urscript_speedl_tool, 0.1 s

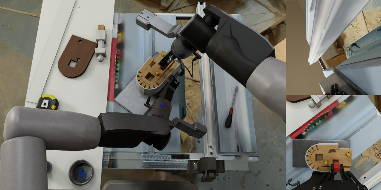R 68 792 389, -22 96 19, 63 -1 78, 14. L 100 867 357, 27 49 83, -47 82 -33, 0. Camera 909, 0 95 33, 100 0 0

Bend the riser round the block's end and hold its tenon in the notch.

speedl(in_tool([-0.006, 0.000, 0.023, 0.00, 0.00, 0.00]), a=5) # right
rq_move(255) # right
speedl(in_tool([-0.019, -0.004, 0.004, 0.00, 0.00, 0.00]), a=5) # left
rq_move(255) # left
